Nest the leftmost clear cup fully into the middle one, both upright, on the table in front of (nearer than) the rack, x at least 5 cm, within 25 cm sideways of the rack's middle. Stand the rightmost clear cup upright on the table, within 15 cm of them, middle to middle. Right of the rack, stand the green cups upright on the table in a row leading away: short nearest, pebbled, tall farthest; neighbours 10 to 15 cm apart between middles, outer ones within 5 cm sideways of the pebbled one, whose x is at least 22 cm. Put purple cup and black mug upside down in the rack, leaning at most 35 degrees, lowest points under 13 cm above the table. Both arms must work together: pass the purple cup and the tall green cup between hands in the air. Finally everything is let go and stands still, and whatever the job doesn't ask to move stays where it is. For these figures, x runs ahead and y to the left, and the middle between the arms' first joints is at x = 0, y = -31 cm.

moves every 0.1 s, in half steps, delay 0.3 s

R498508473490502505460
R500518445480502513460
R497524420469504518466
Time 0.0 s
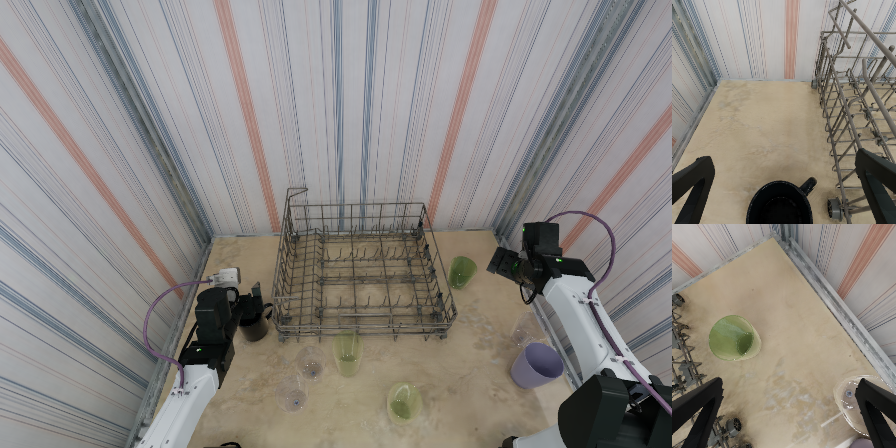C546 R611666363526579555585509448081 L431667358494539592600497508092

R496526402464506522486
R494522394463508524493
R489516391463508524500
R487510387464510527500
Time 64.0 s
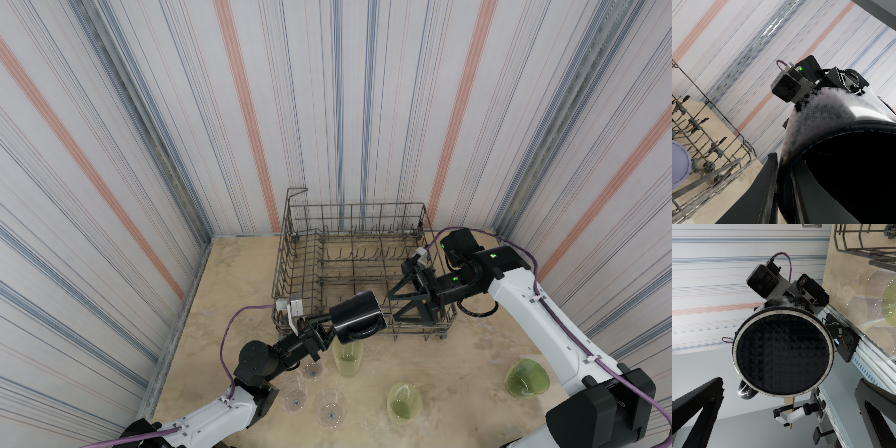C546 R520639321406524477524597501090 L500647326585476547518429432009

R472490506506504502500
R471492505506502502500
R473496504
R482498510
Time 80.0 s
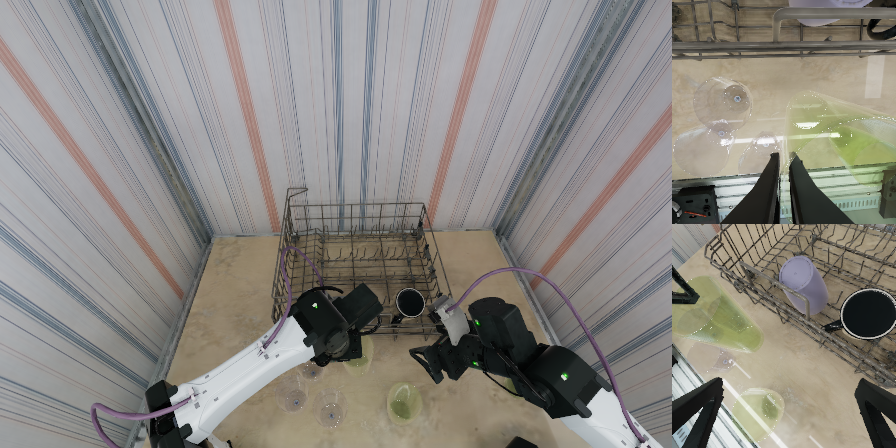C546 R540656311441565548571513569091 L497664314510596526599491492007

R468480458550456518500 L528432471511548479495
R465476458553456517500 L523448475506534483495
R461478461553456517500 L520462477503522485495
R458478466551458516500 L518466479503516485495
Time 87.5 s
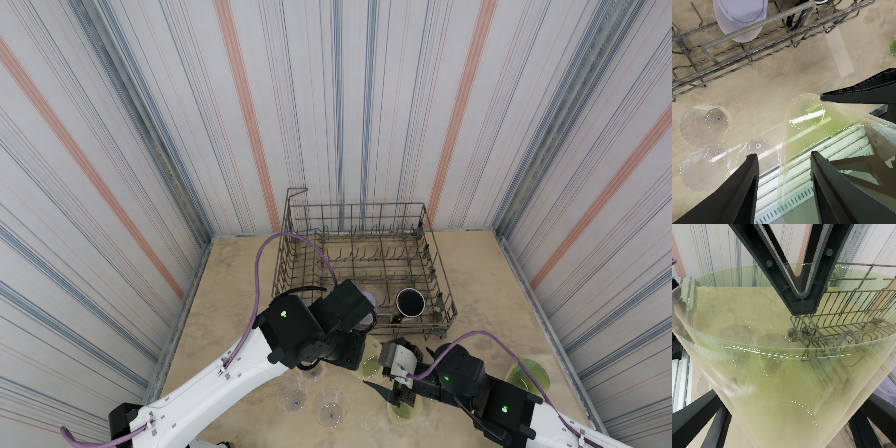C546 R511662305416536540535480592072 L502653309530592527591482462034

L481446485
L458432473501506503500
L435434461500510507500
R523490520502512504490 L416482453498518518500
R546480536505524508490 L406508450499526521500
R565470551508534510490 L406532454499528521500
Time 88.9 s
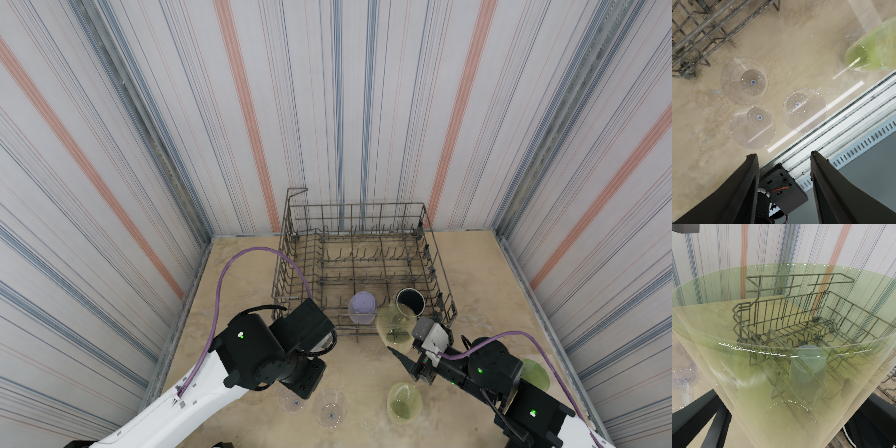C546 R531652320432522570567479571072 L477663298515597519580499440034

R576472556514542511490 L473562483501538506500
R579472555516544512490 L473564483502540504500
R580472553516544512490 L475564484504542505500
R578476552515542510490 L475566484504542505500
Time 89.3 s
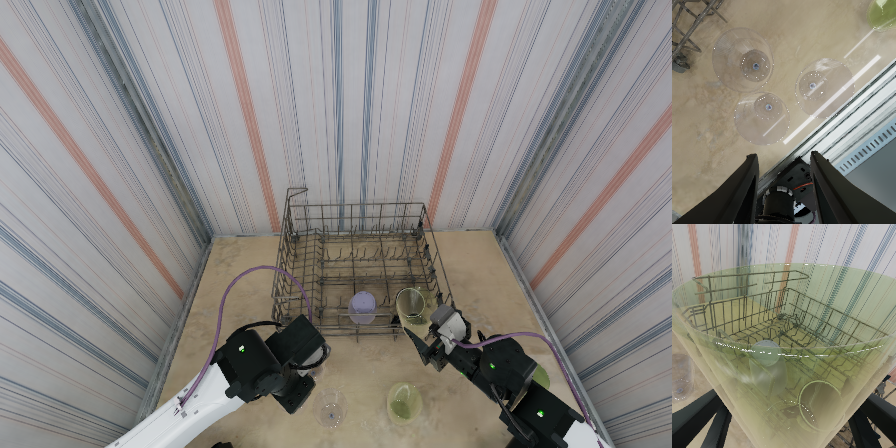C546 R541651327446518582579479557072 L472673296511598516572503431034

R580478553515542510490 L478564486504542505500
R580486553513542509490 L485540493503532502500
R579492551512542508490 L494516498504522498500
R580496549510540506490 L502498501503512495500
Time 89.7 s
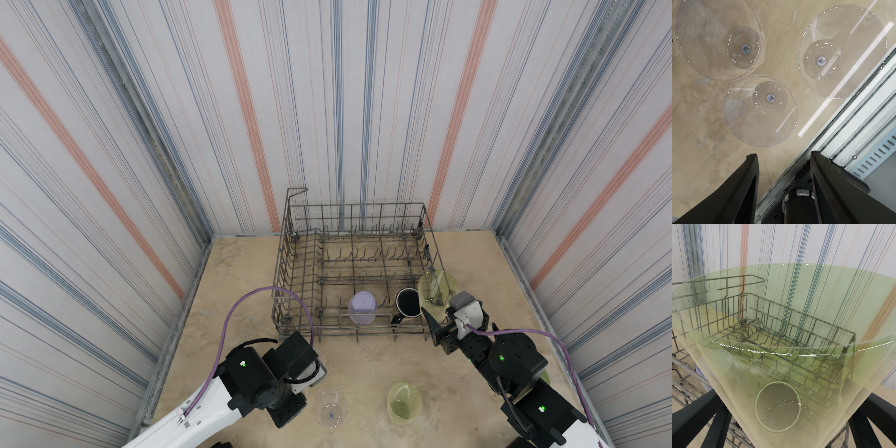C546 R553647335464511593590480537072 L467685293508599514558507419034

R581494547510540506490 L499496497502508497500
R582496546510540506490 L496498495499506497500
R581500545509540508490 L494498494
R580506542509538508490 L495498492
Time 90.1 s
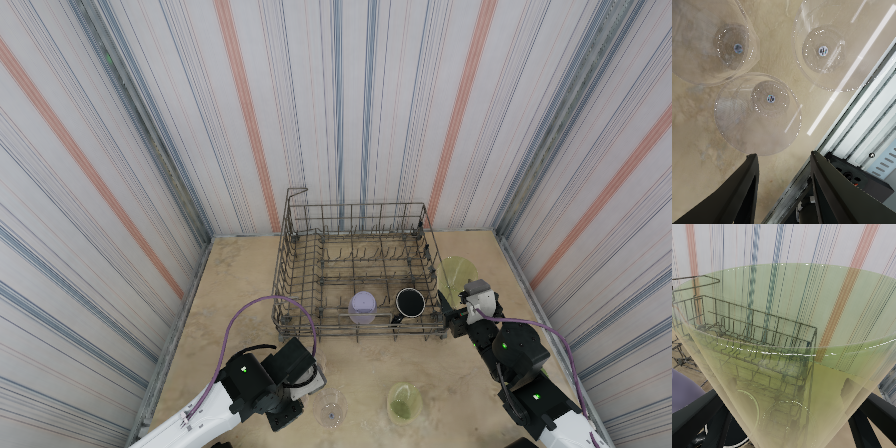C546 R565647343483508598596481518072 L467688294509598515552508415034

R581510540508538510490 L498500492
R582518538506536509490 L500502493
R579524536505534510490 L500502493
R577532535503532509490 L499502494
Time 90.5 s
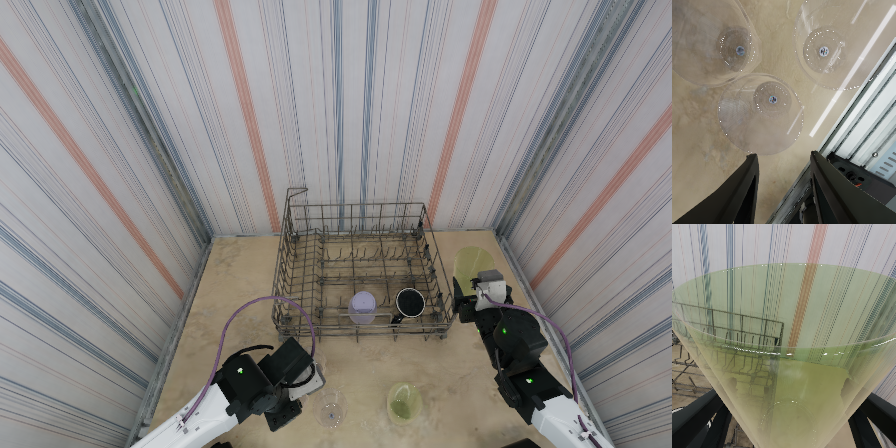C546 R576649350502507600599483499072 L466687294510598516551509414034

R573534535502530511490 L498502496
R569538533502528511490
R569540530504528512490
R567540529504526512490
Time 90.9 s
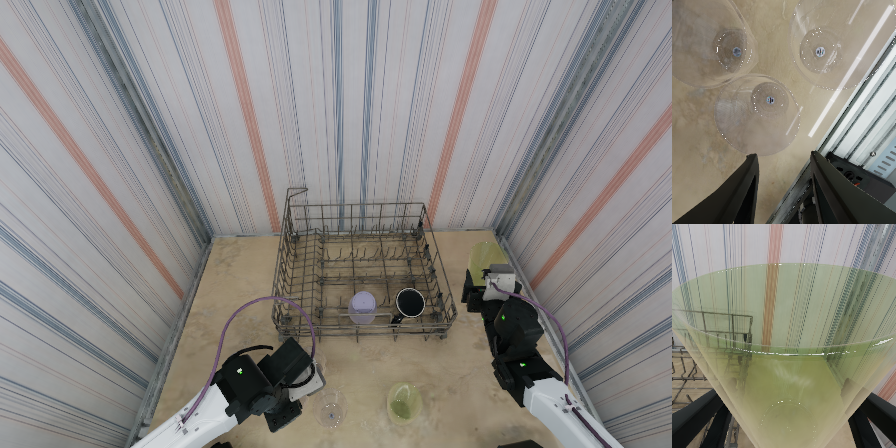C546 R587654357518510598598487484072 L467687293511598515550507414034

R568542527504526512490
R564546527505524510490
R562546526505524510490
R558548525506522509490
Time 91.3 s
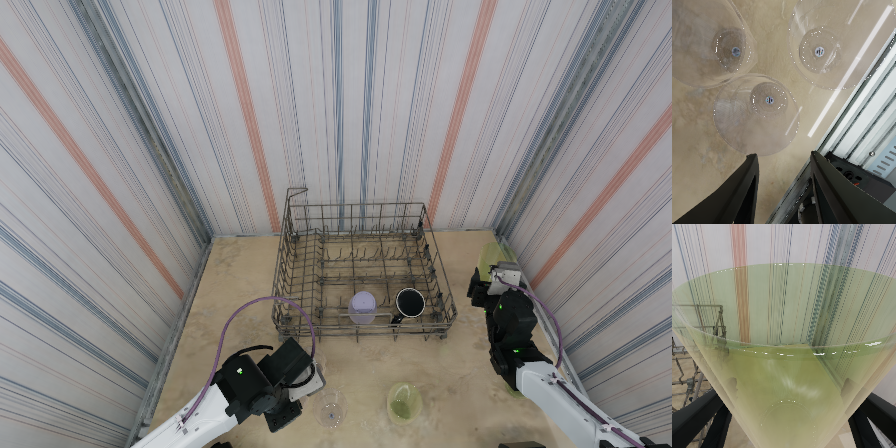C546 R597663362529515594595491472072 L467687293511598515550507414034

R556546524506522509490
R553548522507520507490
R551548521508520505490
R548548521511518505490
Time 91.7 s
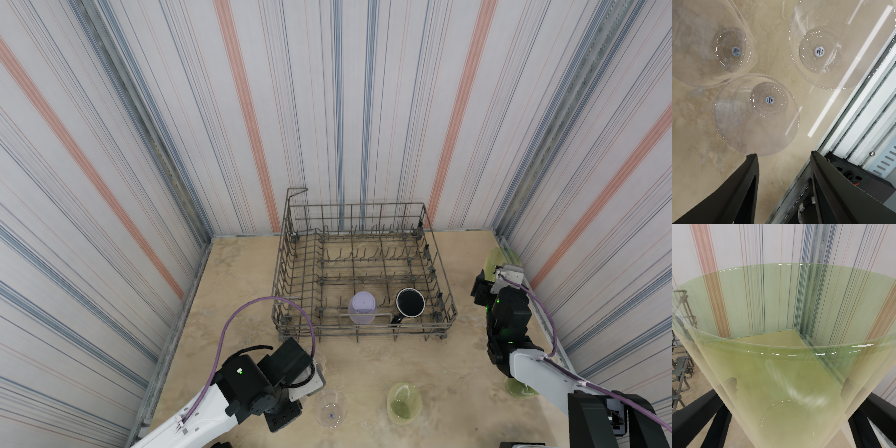C546 R606676366539520590592495462072 L467687293511598515550507414034

R545548519512518503490
R534546514513514501490
R527536510514512500490
R519518507514508500490
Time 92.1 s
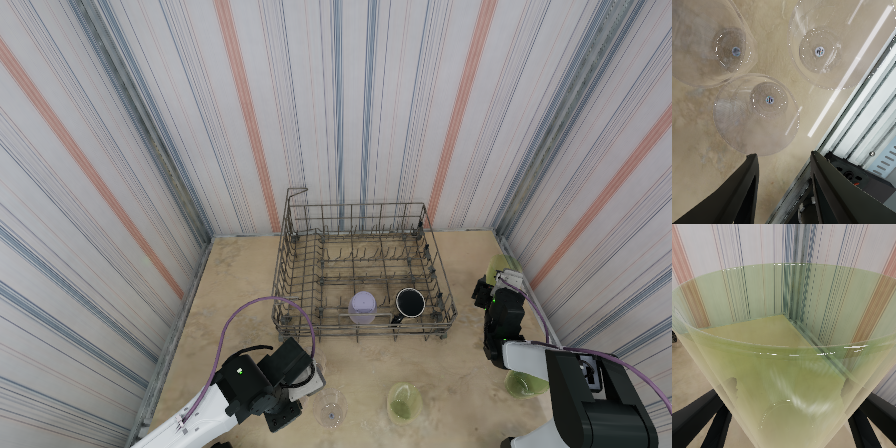C546 R612689369544524586589496455072 L467687293511598515550507414034

R516514501514508500490
R515514498513506499490
R514520497508506498490
R512516493506506499490
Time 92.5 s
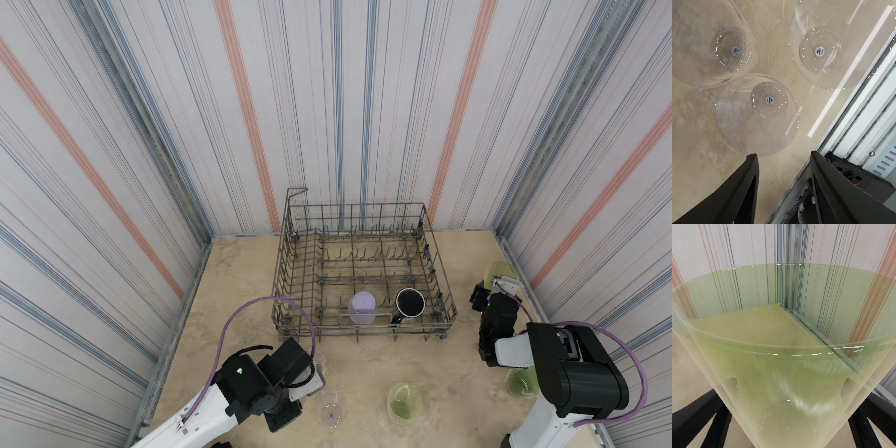C546 R613695371546523586589498454072 L467687293511598515550507414034

R512514493506506499490
R511514490506506499490
R511522490503506499490
R509522489
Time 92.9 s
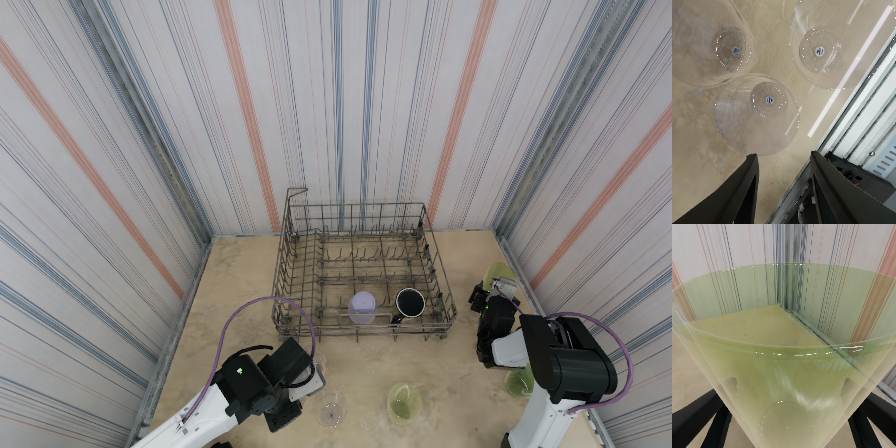C546 R613697372546520587588499453072 L467687293511598515550507414034

R509522489
R509522489
R509522489
R509516489
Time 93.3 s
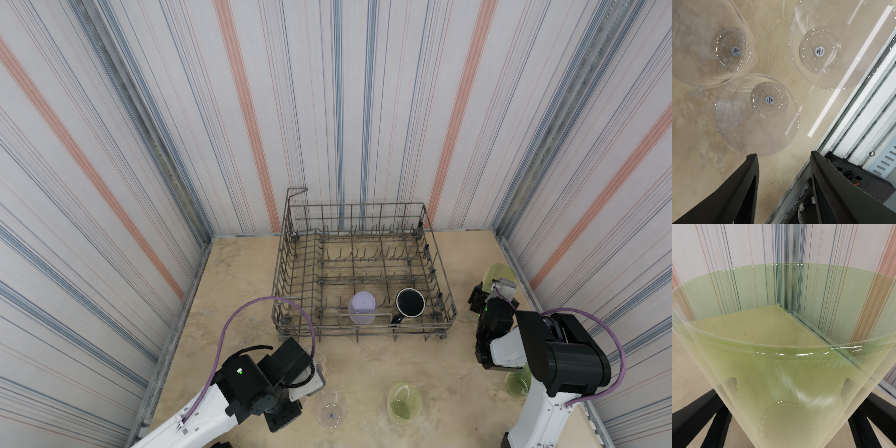C546 R613699372546520586588500453072 L467687293511598515550507414034

R509510489
R509508489
R510508488
R510510488
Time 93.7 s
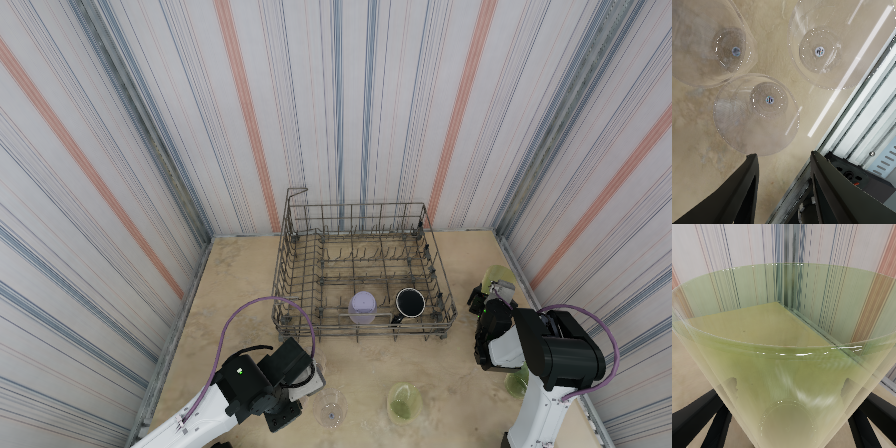C546 R613700372546519587588500453072 L467687293511598515550507414034

R508510488
R506510490
R503504495
hold
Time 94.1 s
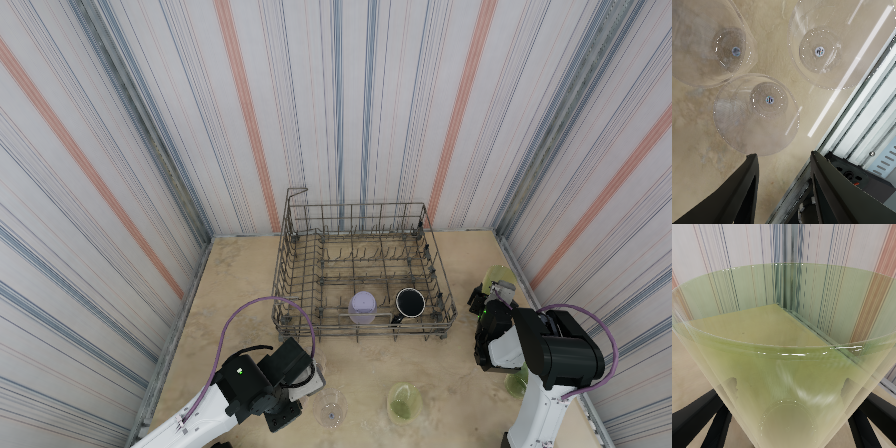C546 R614701371547519586588500452072 L467687293511598515550507414034

hold
hold
hold
R500502500500498500520 L512520496500500500505
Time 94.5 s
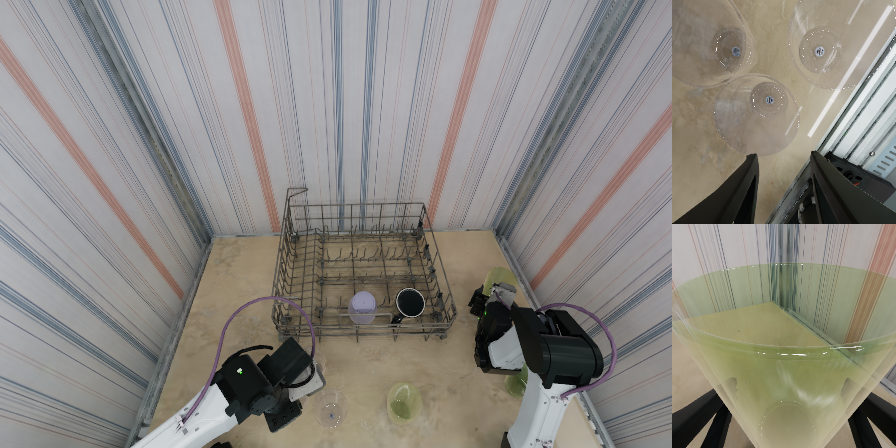C546 R614701370548519586587499451072 L467687293511598515550507414034

R500502500500498500520 L523540493500500500505
R500502500500498500518 L525560497
R498508499 L532564509505500496500
R485494479494498501500 L532562520509498494500
R474474459493498500500 L535558527510500492500
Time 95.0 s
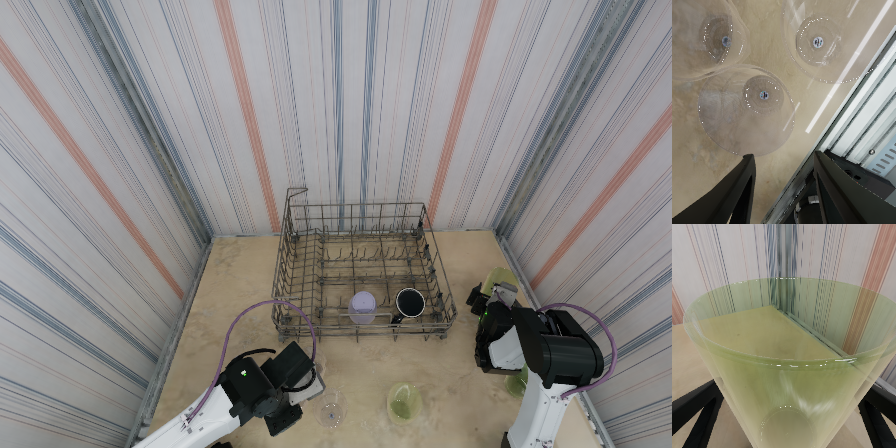C546 R615700371549516586587500450090 L466693290508599511550506414038

R475470465 L532536528513502491500
R471446464 L530514524513502491500
R463452457498496503500 L525498521511502490500
R465468451492498505500 L519496515509502494500
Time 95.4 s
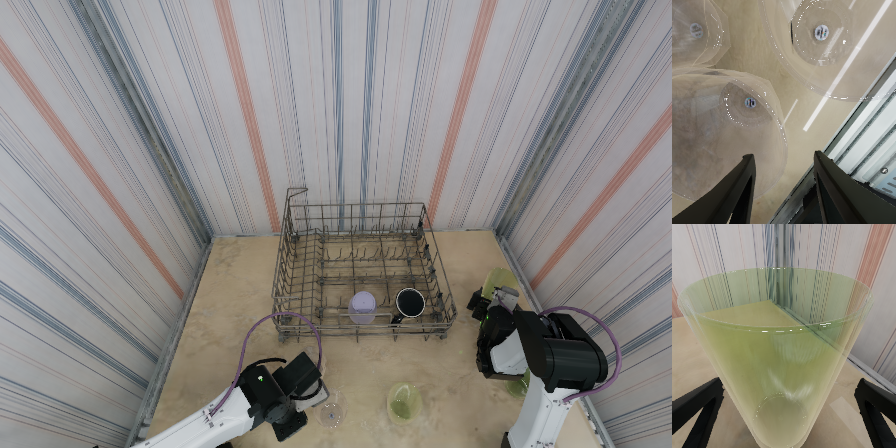C546 R614696365549517586587500450090 L468704291507599510551505414038

R473458454495496518500 L515498510508502495500
R480458454493494533500 L512498510507502497500
R483480463489492528500 L512498508506502499500
R476488468486490536500 L506498506
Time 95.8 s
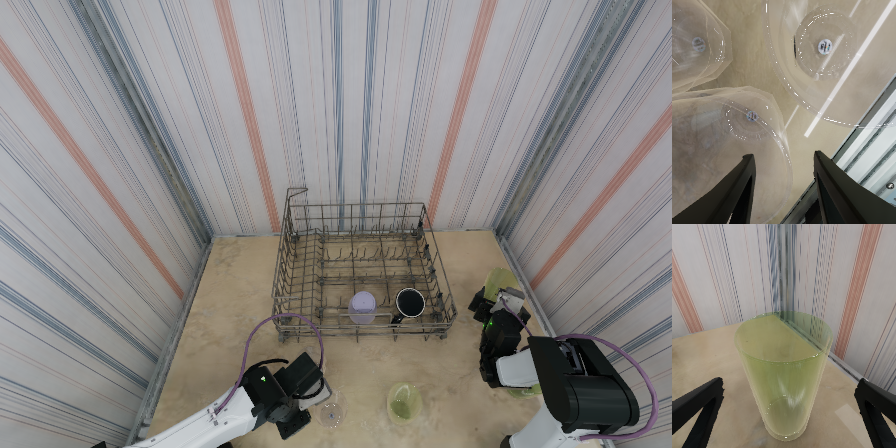C546 R610686359547515587587506452090 L469704292510599512551506414038

R472510470476488544500 L502500504
R453498465471482548500
R436474466474480548500
R445492474475482536500
